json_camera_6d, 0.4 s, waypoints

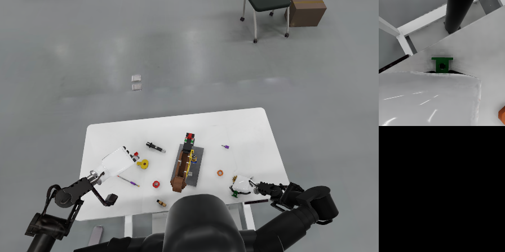R 257 366 1187, -11 73 67, -93 -32 20, 19, tips -57 135 183, -64 173 195, -55 135 143, -77 133 138, -98 136 136. L -225 139 845, 10 8 99, 90 -44 -6, 25, tips 24 135 191, 31 178 202, 30 137 150, 52 135 148, 72 138 148. Camera 1229, -2 -50 -87
{"right": {"position": [0.257, 0.366, 1.187], "rotation": [-0.362, 0.597, -0.716, -0.925, -0.322, 0.200], "gripper": 0.019, "thumb": [-0.057, 0.135, 0.183], "index": [-0.064, 0.173, 0.195], "middle": [-0.055, 0.135, 0.143], "ring": [-0.077, 0.133, 0.138], "little": [-0.098, 0.136, 0.136]}, "left": {"position": [-0.225, 0.139, 0.845], "rotation": [-0.429, -0.896, 0.116, 0.898, -0.437, -0.059], "gripper": 0.025, "thumb": [0.024, 0.135, 0.191], "index": [0.031, 0.178, 0.202], "middle": [0.030, 0.137, 0.150], "ring": [0.052, 0.135, 0.148], "little": [0.072, 0.138, 0.148]}}

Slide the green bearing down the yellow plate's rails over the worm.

{"right": {"position": [0.241, 0.339, 1.151], "rotation": [-0.342, 0.603, -0.721, -0.925, -0.352, 0.144], "gripper": 0.000, "thumb": [-0.057, 0.135, 0.183], "index": [-0.064, 0.173, 0.195], "middle": [-0.055, 0.135, 0.143], "ring": [-0.077, 0.133, 0.138], "little": [-0.098, 0.136, 0.136]}, "left": {"position": [-0.208, 0.138, 0.857], "rotation": [-0.459, -0.814, 0.355, 0.843, -0.525, -0.114], "gripper": 0.029, "thumb": [0.024, 0.136, 0.191], "index": [0.031, 0.178, 0.202], "middle": [0.030, 0.137, 0.150], "ring": [0.052, 0.135, 0.148], "little": [0.072, 0.138, 0.148]}}
